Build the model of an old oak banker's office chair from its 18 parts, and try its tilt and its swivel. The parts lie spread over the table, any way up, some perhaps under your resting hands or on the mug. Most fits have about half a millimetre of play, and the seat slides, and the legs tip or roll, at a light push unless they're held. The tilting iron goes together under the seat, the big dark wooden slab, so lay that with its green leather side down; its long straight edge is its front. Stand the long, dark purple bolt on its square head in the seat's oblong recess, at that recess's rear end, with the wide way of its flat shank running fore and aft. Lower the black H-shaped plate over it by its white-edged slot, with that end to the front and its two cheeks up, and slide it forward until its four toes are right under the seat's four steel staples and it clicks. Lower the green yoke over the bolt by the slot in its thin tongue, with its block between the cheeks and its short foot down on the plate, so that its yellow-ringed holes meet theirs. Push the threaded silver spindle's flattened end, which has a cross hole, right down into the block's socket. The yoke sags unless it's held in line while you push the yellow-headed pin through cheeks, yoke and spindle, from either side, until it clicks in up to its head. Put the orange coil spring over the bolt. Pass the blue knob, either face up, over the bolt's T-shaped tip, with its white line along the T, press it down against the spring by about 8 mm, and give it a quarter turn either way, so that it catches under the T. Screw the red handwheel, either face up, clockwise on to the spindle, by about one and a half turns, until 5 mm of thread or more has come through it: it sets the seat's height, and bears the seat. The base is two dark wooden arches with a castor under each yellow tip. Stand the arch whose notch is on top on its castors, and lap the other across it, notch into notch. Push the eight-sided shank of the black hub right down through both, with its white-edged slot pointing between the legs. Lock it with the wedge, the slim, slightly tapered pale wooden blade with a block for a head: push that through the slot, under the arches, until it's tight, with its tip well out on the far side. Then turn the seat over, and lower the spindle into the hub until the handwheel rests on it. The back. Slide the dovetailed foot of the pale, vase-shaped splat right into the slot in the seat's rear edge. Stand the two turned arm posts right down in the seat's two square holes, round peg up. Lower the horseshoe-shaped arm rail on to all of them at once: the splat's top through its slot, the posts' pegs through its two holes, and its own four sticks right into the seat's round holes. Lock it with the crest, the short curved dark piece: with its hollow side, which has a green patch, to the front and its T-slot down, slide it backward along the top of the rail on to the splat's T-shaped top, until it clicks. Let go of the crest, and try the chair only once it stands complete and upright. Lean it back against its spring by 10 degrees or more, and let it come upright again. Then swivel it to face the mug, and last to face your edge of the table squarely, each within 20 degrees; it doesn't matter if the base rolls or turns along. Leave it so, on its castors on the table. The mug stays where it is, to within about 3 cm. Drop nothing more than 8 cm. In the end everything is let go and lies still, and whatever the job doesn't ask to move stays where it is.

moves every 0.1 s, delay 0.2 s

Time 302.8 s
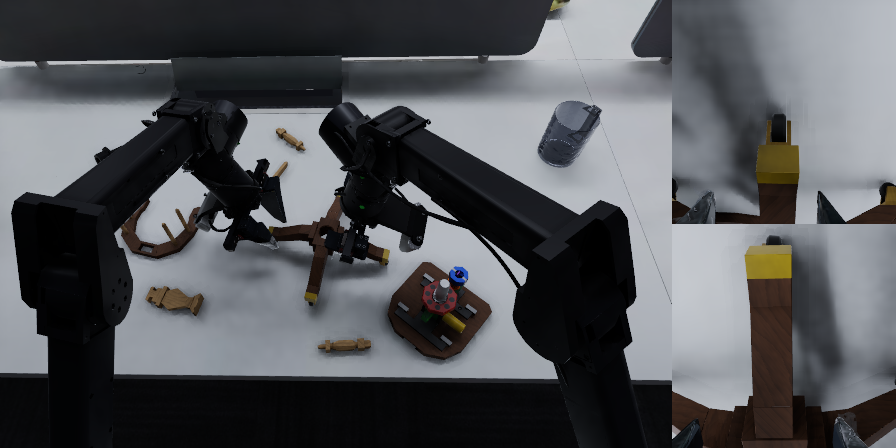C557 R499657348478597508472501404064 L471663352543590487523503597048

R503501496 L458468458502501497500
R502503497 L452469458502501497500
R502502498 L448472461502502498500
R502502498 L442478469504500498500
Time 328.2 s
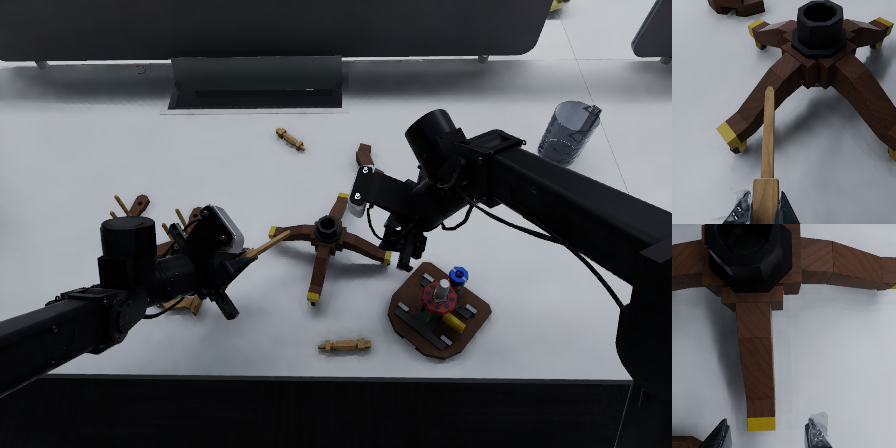C557 R514656345456589514529499596037 L463658338569551552557506418012

R497503496 L516512501498503495490
R497502495 L510503501500502497490
R497502496 L505500499
R497502496 L501499499
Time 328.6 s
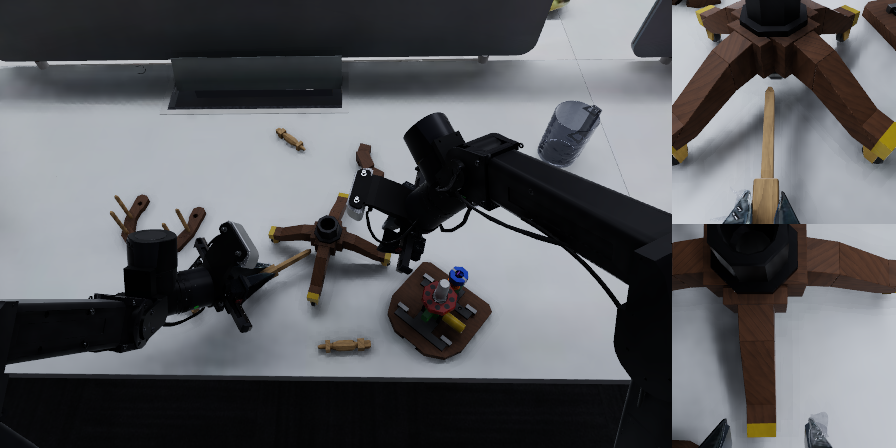C557 R513657345456589514528499596037 L470666337575547545552500414012

R497502496
R497502496 L501500498
R497502496 L501500498
R497502496 L501500498
R497502496 L501500497
R498502496 L501501497
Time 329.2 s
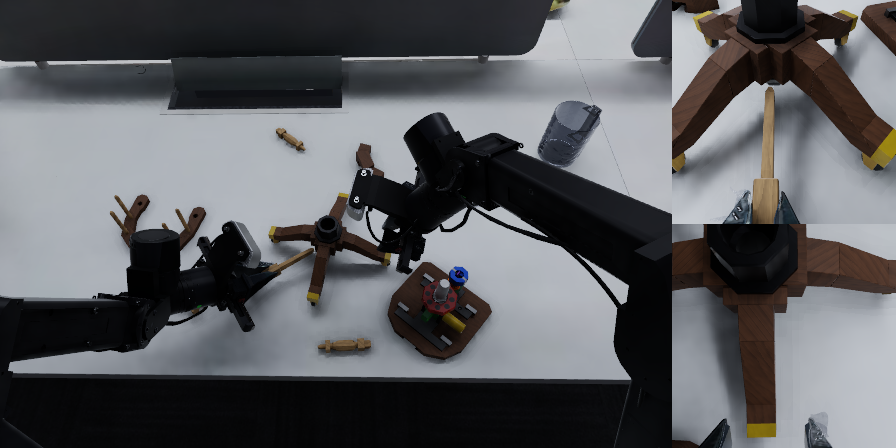C557 R513657345456589514528499596037 L470665337576547546551500414012

R499502497 L501501497
R500502498 L501500497
R500502498 L501500497
R500502498 L501501497
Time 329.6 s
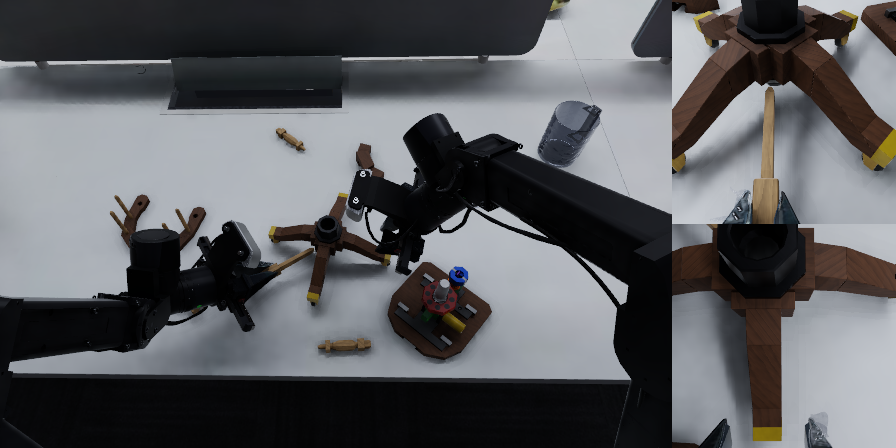C557 R513657344455588512527500596037 L470665337576547546551500414012

L501501497
L501501497
L501500497
L501500497
L501500498
R498508500 L501501497
R496515500 L501501497
R495515501 L501500498
R495511502 L501500498
R496508503 L501500497
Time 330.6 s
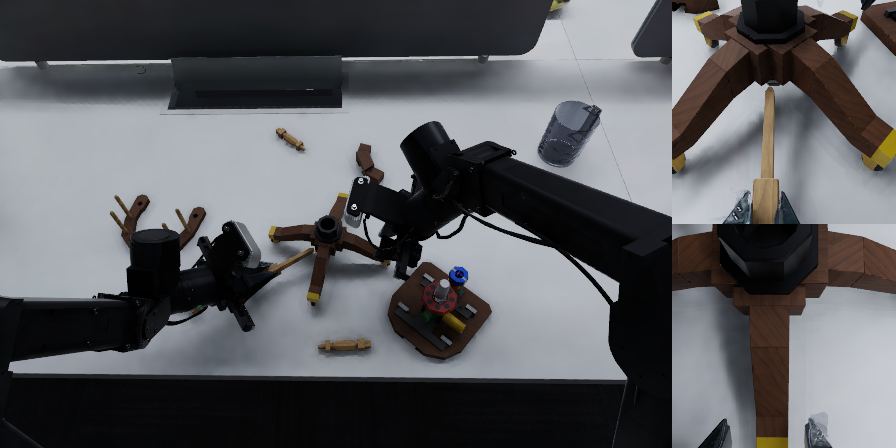C557 R512661344455589511526501597037 L470665337576546546551500414012

R496509502 L501501497
R498506502 L501501497
R498506503 L501500498
R498506503 L501500498
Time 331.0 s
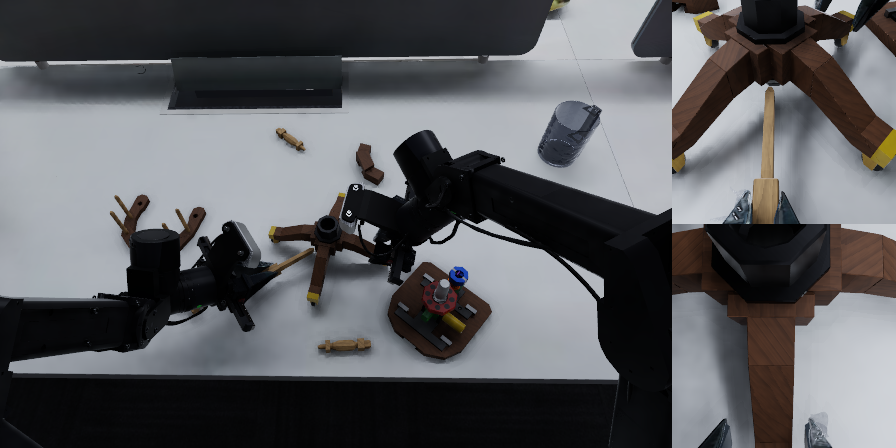C557 R510664344454588511526501597037 L470665337576546546551500414012

R497507503 L501501497
R498506502 L501501497
R499504502 L501500498
R501502502 L501500498
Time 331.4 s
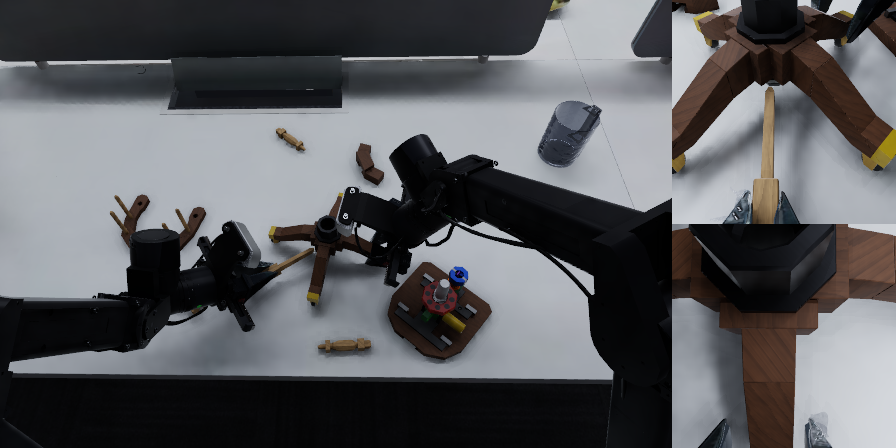C557 R509666344454588511526501597037 L470665337576546546551500414012

R501501502 L501501498
R501500502 L501501497
R502500502 L501500498
R502501502 L501500498
R502501502 L501500497
R502500502 L501500498
R502500502 L501500498
R502501502 L501500498
R502501502 L501500498
R502500502 L501500498
R501500502 L501500498
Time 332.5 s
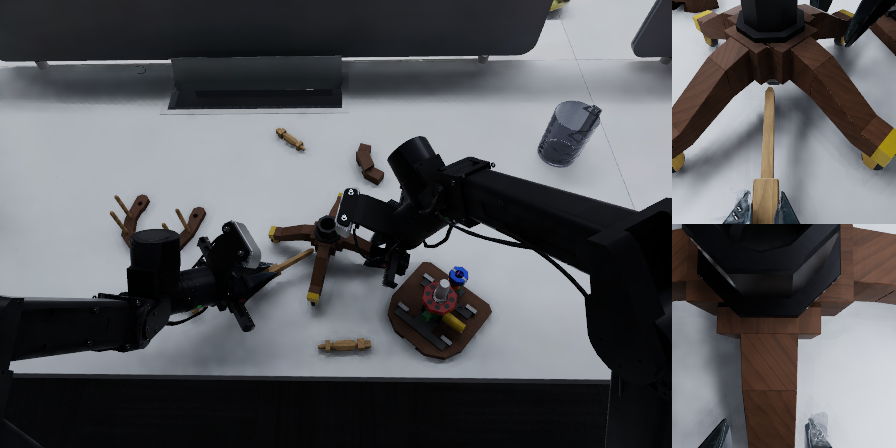C557 R508667344454588511526501597037 L470666337576547545551500414012

R502500502
R502501502
R503501502
R503501502
R503501502
R502501502501501498463
R502501503501501498463
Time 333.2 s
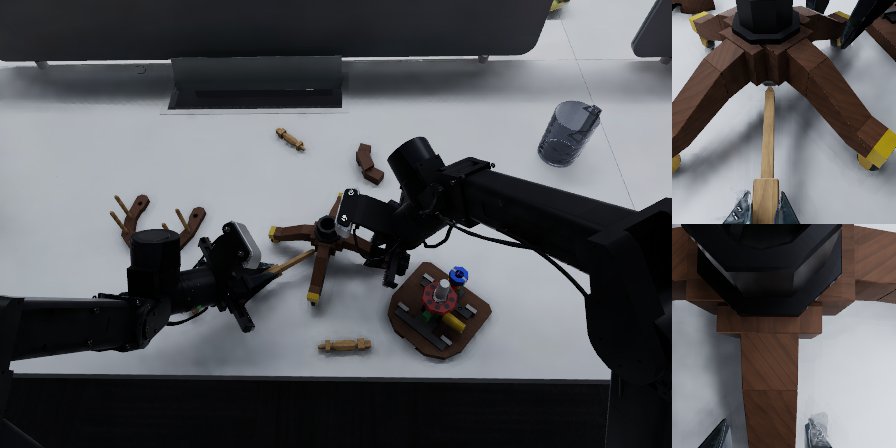C557 R508667344454588511526501597037 L471666337577546545550500414012

R502500502501501499477
R502500501500501499483
R502500501500501499483
R502500501500501499483
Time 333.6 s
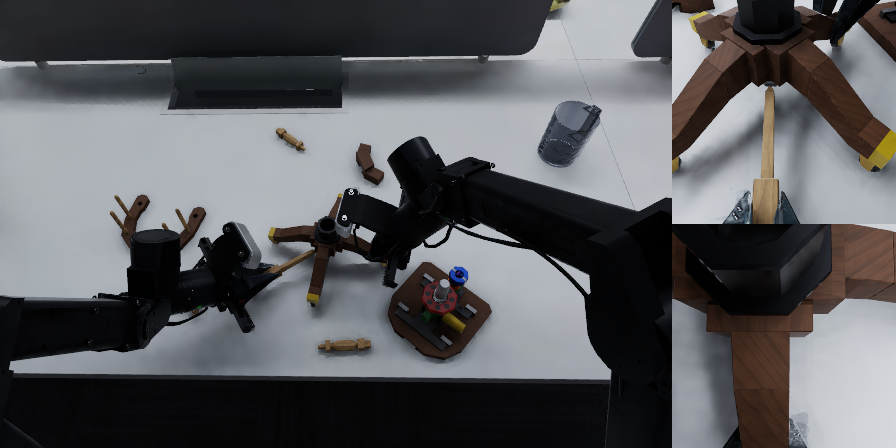C557 R509667344455588512526501597018 L471666337577546544550499414012

R502500501
R502500501
R502501501
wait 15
L501501500
hold
hold
hold
hold
hold
L501501501
L501502501
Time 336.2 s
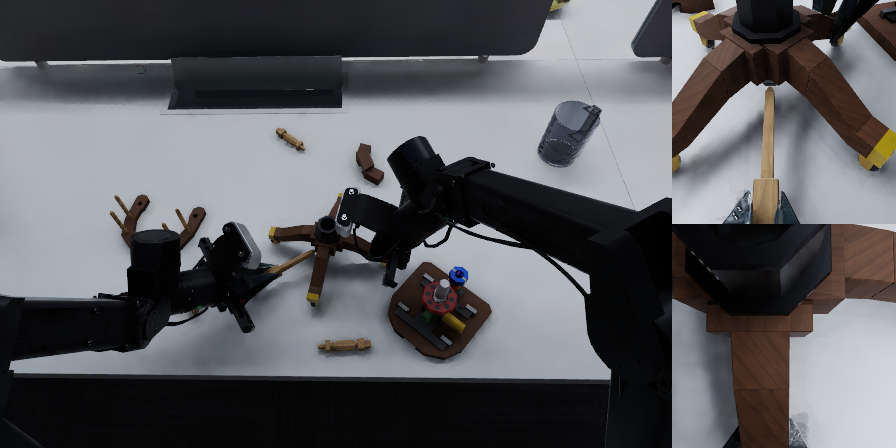C557 R509667345455588512527501596018 L471666337577546544550499414012

hold
hold
hold
hold
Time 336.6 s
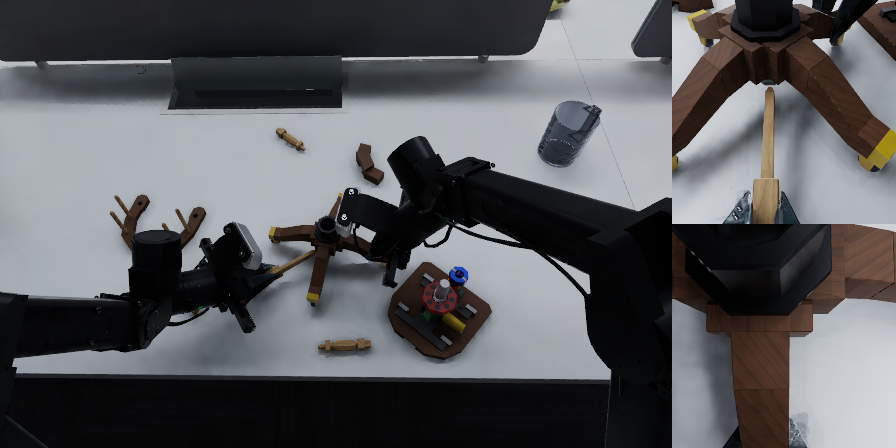C557 R509667345455588512527501596018 L471666337577546544550499414012

hold
L499500501
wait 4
L502500502
L504500503
L505499504
L506499504
L506499504
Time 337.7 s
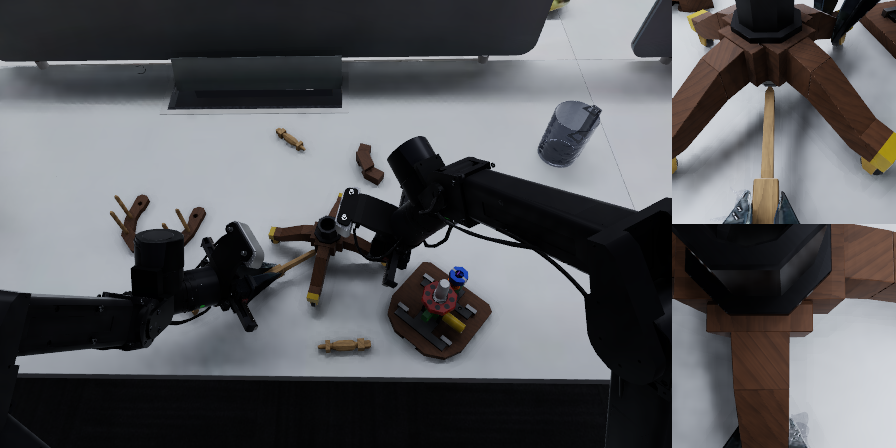C557 R509667345455588512527501596018 L472666337577546544550499414012

L506499504
L505498505
L506498505
L506498505
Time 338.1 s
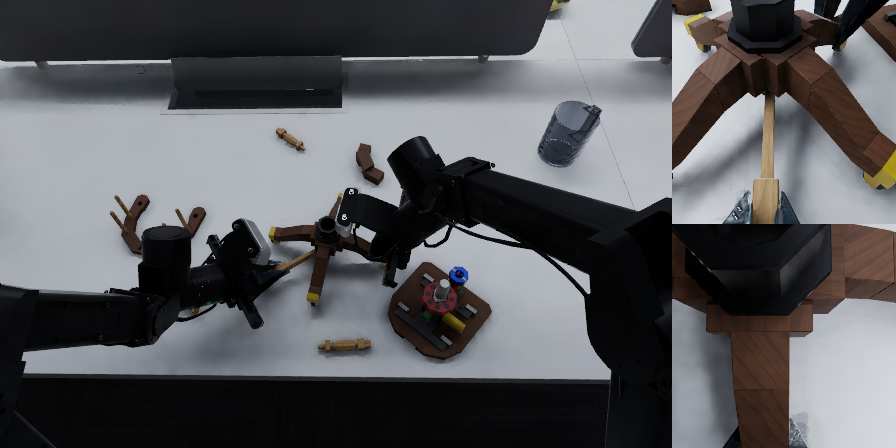C557 R509667345455588512527501596018 L474666338577547544550499414012

L506499504
L505499504
L505499504
L503499503
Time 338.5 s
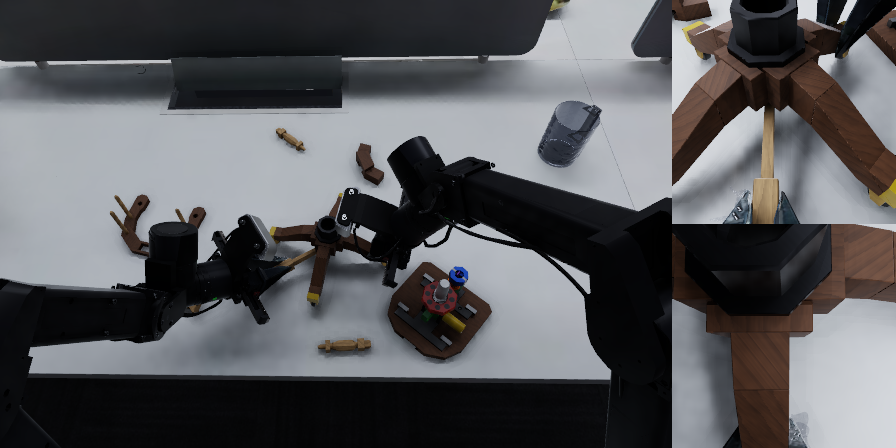C557 R509667345455589512527501596018 L476666340577547544550499414012

L502499502
hold
hold
hold
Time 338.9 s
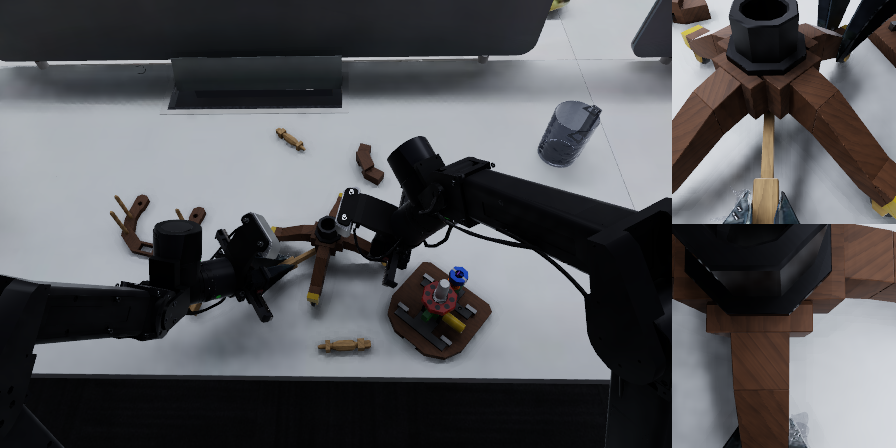C557 R509667345455589512527501596018 L477666341577547544551499414012

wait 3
L503499502
L506499504
L509499505
L509500505
L509500505501500501490
L508499505
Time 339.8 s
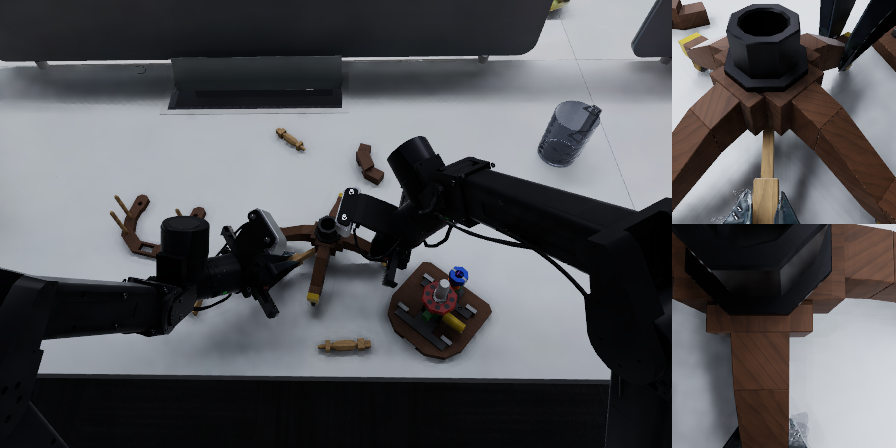C557 R509667345455589512527501596018 L479666342577547544550499414012

L508499504
L508500504
L508500504
L508500505
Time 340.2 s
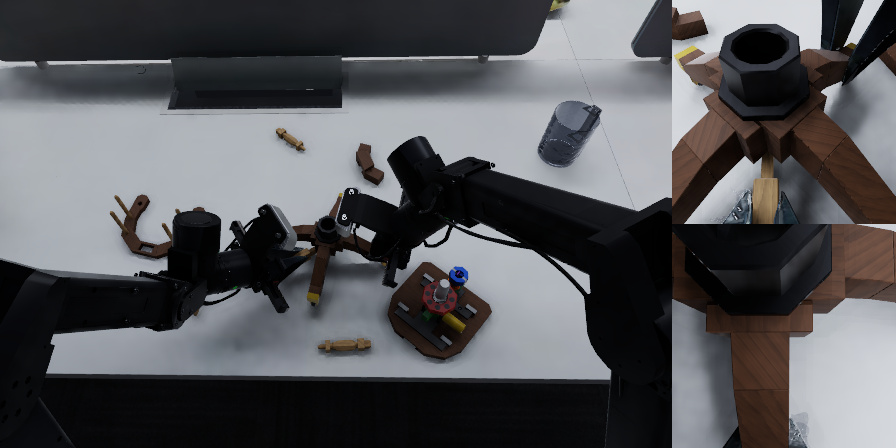C557 R509667345455589512527501596018 L483665344576547545550501414012

L508500505
L509500504
R497500498 L507501502
R496500497 L505502501
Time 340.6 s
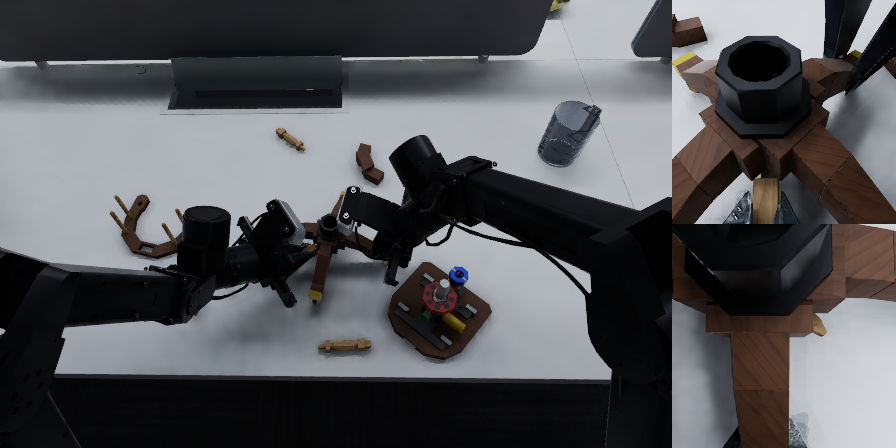C557 R510667346456589513528500596018 L485665346576547545551501414012

R495500496 L503501500
R494500496500497502490 L502500501
R494499495500497502490 L502499500
R494499496500497502490 L502499499
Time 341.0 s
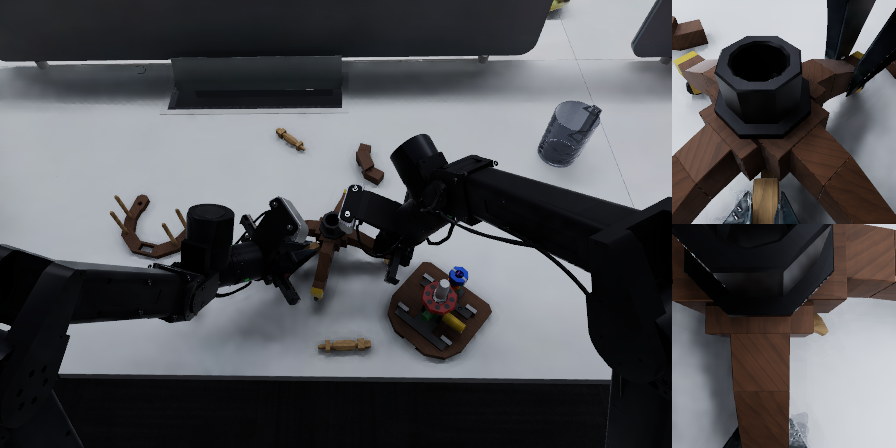C557 R511667346457589514530499596018 L486665347576547545551501414012

R494500495499497502490 L503498498
R494500495499497502490 L503498497
R494499495499497502490 L503500496
R494500495499497502490 L504501496
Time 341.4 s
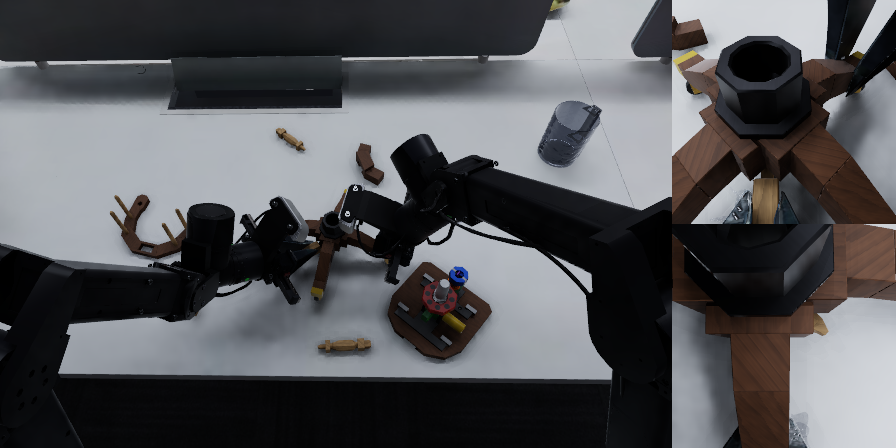C557 R511667346457589514530499595018 L486665347576547545551501414012

R494500496500497502490 L503502498
R493499496500497502490 L502503499
R494499496500497502490 L502501499
R493499495499497502490 L502499498
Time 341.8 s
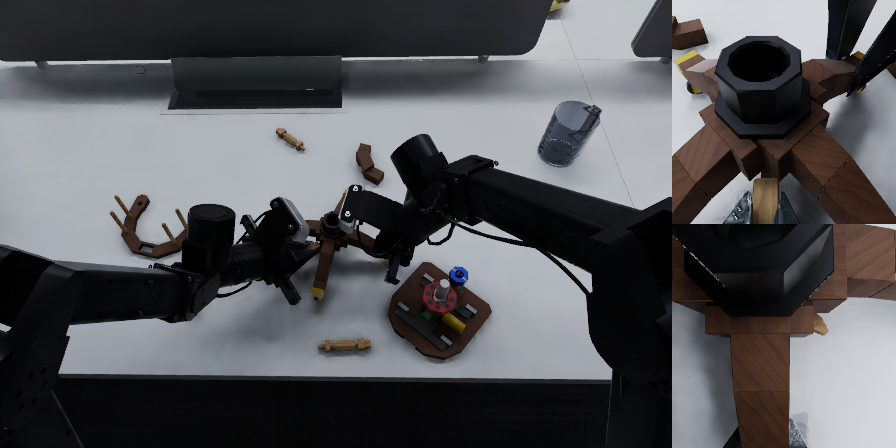C557 R511667346457589514530499595018 L486665347576547546551501414012

R493500495499497502490 L502500498500501500514
R493500495499497502490 L502500498500501500514
R493499495499497502490 L502500498500501500511
R496499497
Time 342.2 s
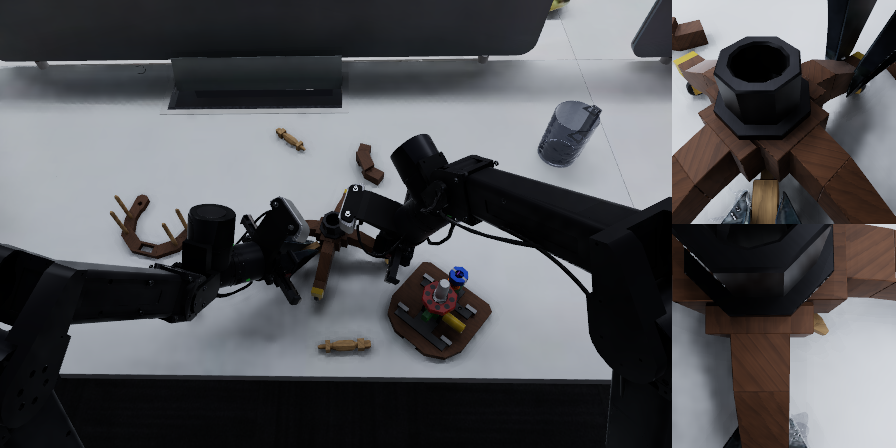C557 R510667346457589514529499596018 L487665347576547545551501414018

R497500498
R497500498
R497499498
R497499498
R497499498
R497500498
R497500498
R497499498
R497499498
R497500498
R497500498
R497499498
R497499498
R497499498
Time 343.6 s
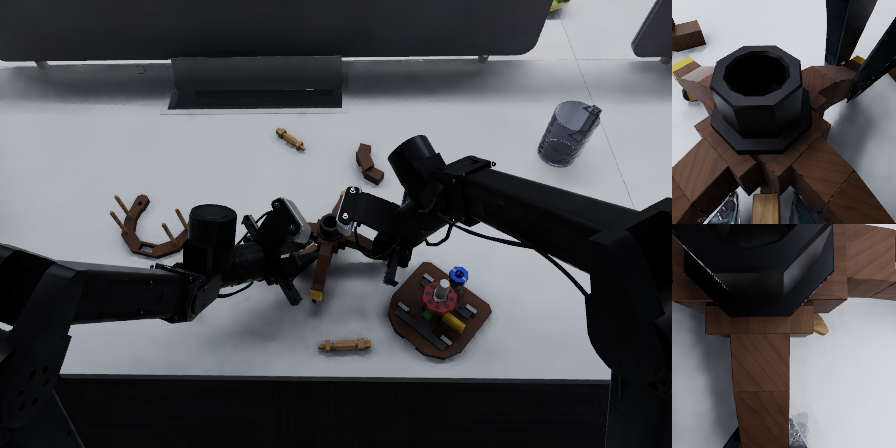C557 R510667345457589513528499596018 L487665347576547545551501414024

R497500498
R497500498
R497499498
R497499498
R497500498500499502516
R497499499500499502516
R497499499500499502513
R497496503
R497496504 L499500502
R497496504 L499500502
